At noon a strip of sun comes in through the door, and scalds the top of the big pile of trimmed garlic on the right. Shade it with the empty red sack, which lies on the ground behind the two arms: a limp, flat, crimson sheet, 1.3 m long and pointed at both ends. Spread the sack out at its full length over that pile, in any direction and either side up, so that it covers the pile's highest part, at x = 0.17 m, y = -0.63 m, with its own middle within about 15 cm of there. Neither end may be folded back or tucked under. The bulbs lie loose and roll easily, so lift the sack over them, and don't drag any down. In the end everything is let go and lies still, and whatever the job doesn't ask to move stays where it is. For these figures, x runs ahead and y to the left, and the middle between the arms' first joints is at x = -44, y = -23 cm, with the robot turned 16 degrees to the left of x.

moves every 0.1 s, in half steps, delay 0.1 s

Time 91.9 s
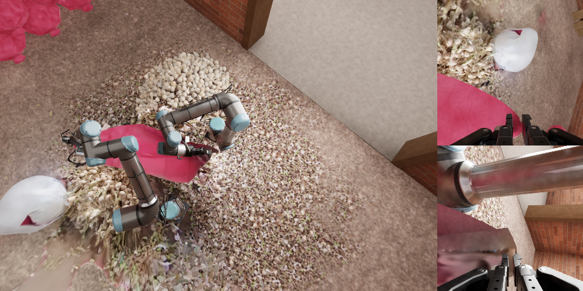C576 R488850325588547503547412502009 L313782319432573497427432498015

R466506517499496503492 L479490496
R468504516499496503492 L481490495499496503490
R470504517 L481492495
R472504516501496502492 L484492495
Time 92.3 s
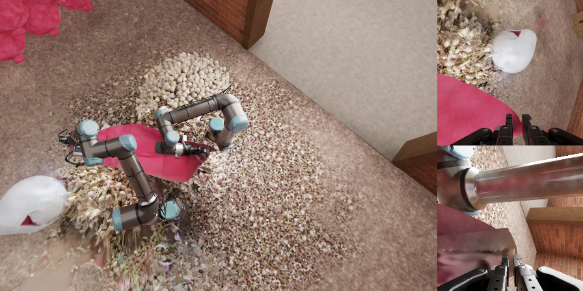C576 R485850327587548504548412502009 L311781318431572496428431497015

R476504514 L485492494501496502490
R477504513501496502492 L486494496
R479504512 L489494497
R480504509 L489494497
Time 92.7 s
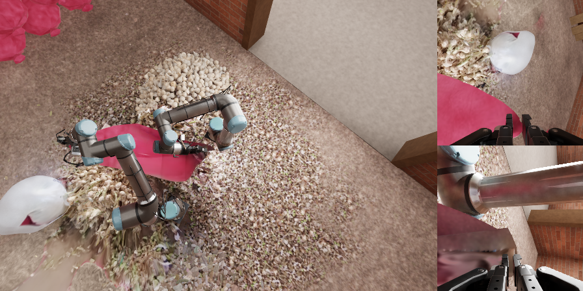C576 R482850328587549505549413503009 L309780318431572495428430496015

R482504508 L490494499501498502490
R483504507501498502492 L490494499
R485504506 L492496498
R488504507 L493496499
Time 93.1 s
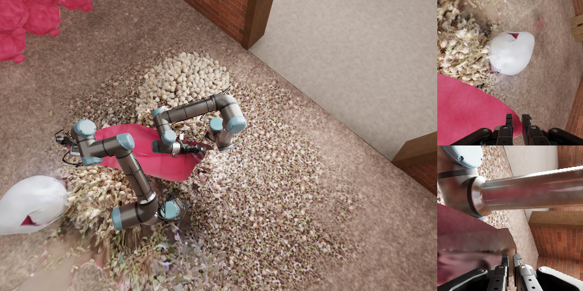C576 R480851330587550506549413503009 L307780317430572495429430495015

R488504507 L495496498
R490502506 L495496498501498502490
R489502504 L495496498
R489502504500498500492 L495496498
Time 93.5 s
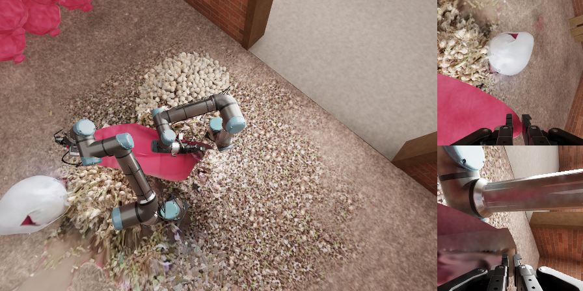C576 R479851330586550506550413503009 L307779317430571495429430495015

R490502503 L495496498
R491502505 L496498500
R491504505 L496498500
R491504505 L496498500
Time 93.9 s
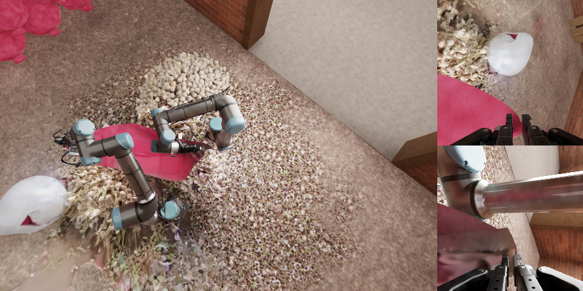C576 R478851331586550507550414504009 L306779317430571494429430494015

R490504503 L496496500500498500490
R490502503500498500492 L495496498
R490502503 L495498498
R490502503 L496498497
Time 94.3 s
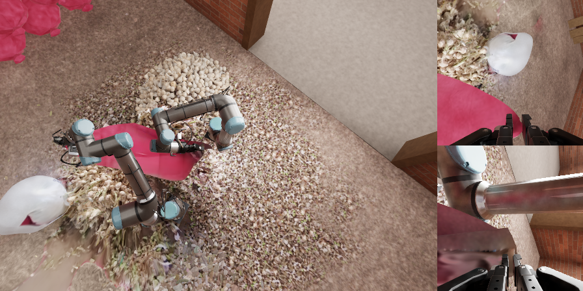C576 R477851331586550507550414504009 L305779317430571494429430494015

R493502504
R495502503
R497502502
hold
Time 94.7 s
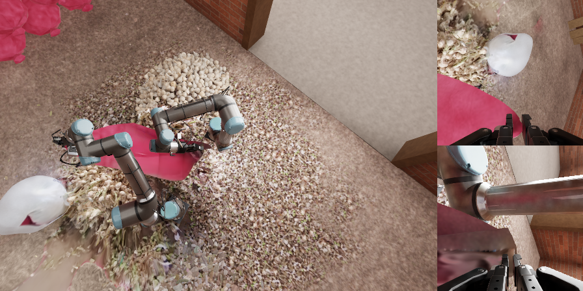C576 R476851332586550507550414504009 L305778317430571494429430494015

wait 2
R488502507501498502492 L495500498499498503490
R480502513499496503492 L488498495
R470502519500494504492 L481496495499494503490
R465502524500494504492 L477496492499494503490
R462502526500494504492 L475494491499494503490
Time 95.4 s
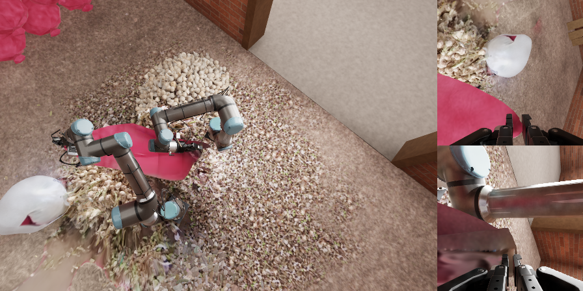C576 R474851333585551509551414505009 L304778316429570493430429493015

R461502529500494504492 L474494490499494503490
R461502529498494505492 L474494490499494503490
R459502530498494505492 L474494490499492503490
R467502523499494503492 L477494492499494503490
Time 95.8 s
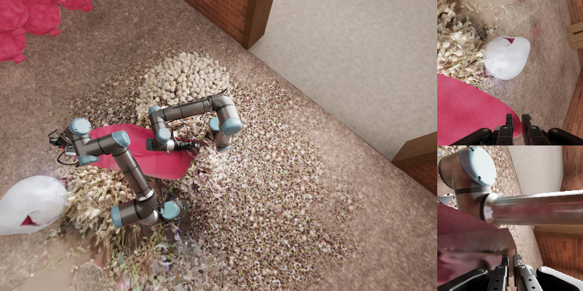C576 R469852337584553511553415507009 L300777315429569490431428491015

R468502525499494503492 L479496491501494502490
R469500526499494503492 L479498491501494502490
R466500530500492504492 L478498489501492502490
R465500531498492505492 L475498489499492503490
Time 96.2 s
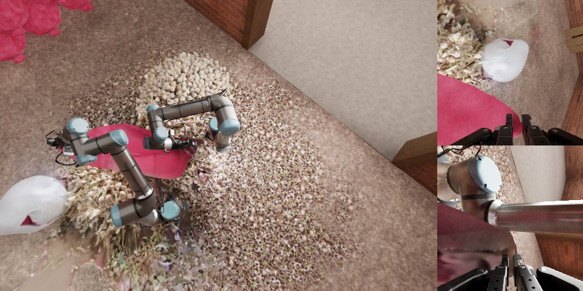C576 R465852340583554513553416508009 L298777314428569489432428490015

R463500532498492505492 L475498489499492503490
R463500532498492505492 L475500489499492503490
R464500534498492505492 L475500489499492503490
R464500534498492505492 L475500489499492503490
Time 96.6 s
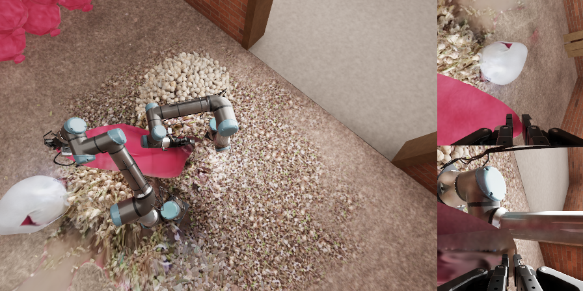C576 R461852343581556515555417510009 L295777312428568486433427488015

R470500528500494504492 L479500491501494502490
R473500529499494503492 L481500490501492502490
R474498531499492503492 L480502488501492502490
R473498533499492503492 L480504488501492502490
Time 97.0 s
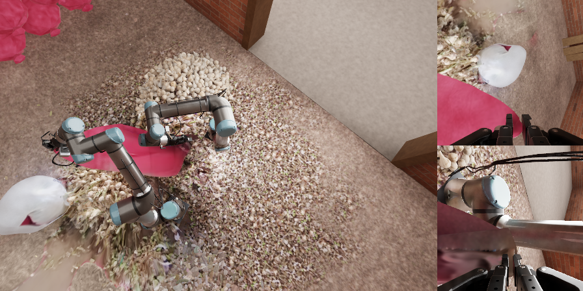C576 R457852347580557518556418512009 L293777311428568484434426486015

R470498537498492505492 L479504487498492501490
R471498539498492505492 L479506487498492501490
R470498540498492505492 L477506488498492501490
R470498540498492505492 L477506488499490503490
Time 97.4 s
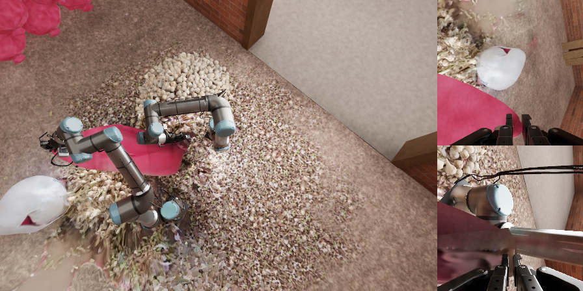C576 R453852351578559520557419515009 L290778310428567481435426484015

R470498540498490505492 L477506488501490502490
R475498532500492504492 L481504490501492502490
R477498533499492503492 L483504491500492500490
R478498535499492503492 L483506491500492500490
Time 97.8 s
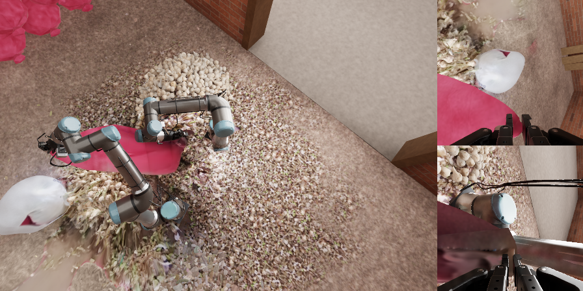C576 R450852356576561523558420517009 L288778308429567479436426481015

R480498538499492503492 L483508489500492500490
R479498541497492504492 L483510489500492500490
R479498544498492505492 L482510487500492500490
R480496546498490505492 L482510487500490500490
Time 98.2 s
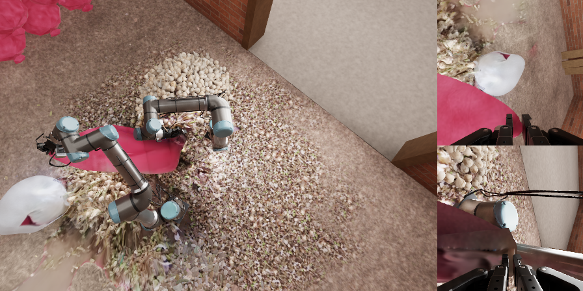C576 R447852361575561525558421519009 L286779307429567476437426479015

R480496546498490505492 L482510487501490502490
R480496546498490505492 L482510487499490503490
R484496537499492503492 L485508490499492503490
R486496537499492503492 L486510492498492501490
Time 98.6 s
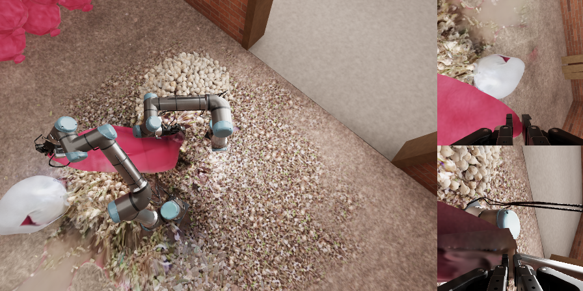C576 R444851366573563527559422522009 L284780306430566474438425476015

R487496539499494503492 L486512492500492500490
R489496543497492504492 L486514492500492500490
R489496545498492505492 L485512490500492500490
R490496547498492505492 L485514490500492500490
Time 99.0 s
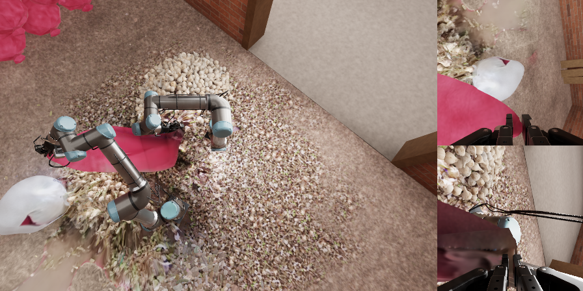C576 R443851371571564529559423524009 L282781305431566471439425475015

R490496547498492505492 L485514490500492500490
R490496547497492504492 L485514490500492500490
R490496547497492504492 L485514490500492500490
R492496539499492503492 L488512491500492500490
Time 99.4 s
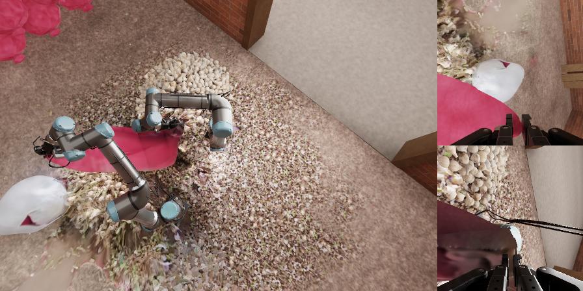C576 R441851377568566531560425528009 L280783303432566469440425472015

R493496541499492503492 L488512491500492500490
R496496541499492503492 L491512491502492499490
R495496544499492503492 L490514490502492499490
R496496546499494503492 L488514491501494497490
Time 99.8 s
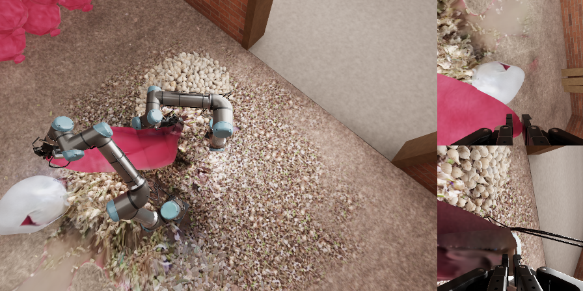C576 R440850382567567533560425530009 L279785302433566467441425471015

R497496548499494503492 L488516491501494497490
R497496548497494504492 L489516492499494498490
R498496549497492504492 L489516492500492500490
R498496549497492504492 L489516492500492500490
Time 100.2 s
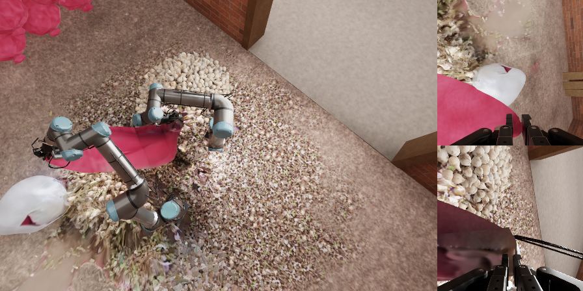C576 R439850387565567535560426532009 L277786301434567465441426469015

R497498540499494503492 L492514493500494500490
R500498541499494503492 L492514493500494500490
R500498541499494503492 L492514493501494497490
R502496545499494503492 L492516493501494497490
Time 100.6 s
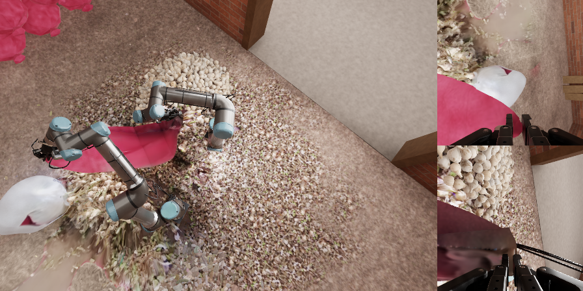C576 R438850393563569536560427534009 L276788300435567463442426467015

R503496546499494503492 L492518493501494497490
R503496546499494503492 L491516491502494499490
R502496549497494504492 L491518491502492499490
R502496549497494504492 L490518494502492499490
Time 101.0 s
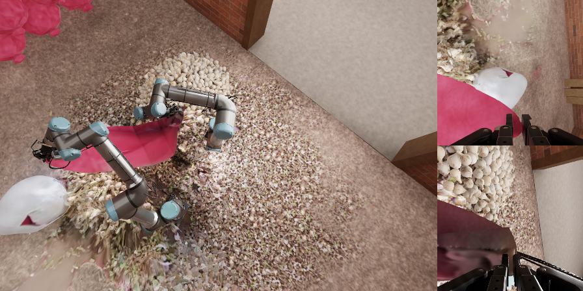C576 R438849399561570538560428536009 L275790299437568462442426465015

R502496549497492504492 L490518494502492499490
R502496540498494501492 L493516495
R504496539498494501492 L493514495
R506496540 L494514494499496498490
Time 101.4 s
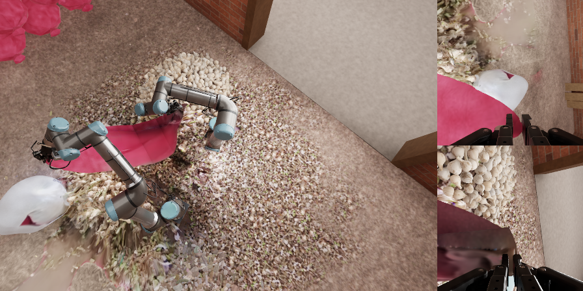C576 R438849404560571538559429538009 L274792298438568460443427463015

R506496544499496503492 L493516495499496498490
R507496546499494503492 L493516495501494497490
R508496548499494503492 L493518495501494497490
R508496548499494503492 L493520495501494497490
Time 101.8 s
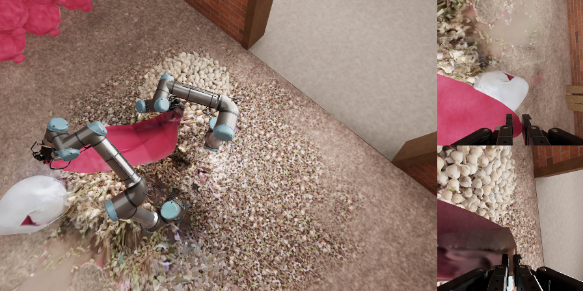C576 R439848410558571539559430540009 L273794298440568459443427462015

R508496548497494504492 L493518495502494499490
R508496548497494504492 L493518495
R506496540 L495516496
R508496539 L494516497502496499490
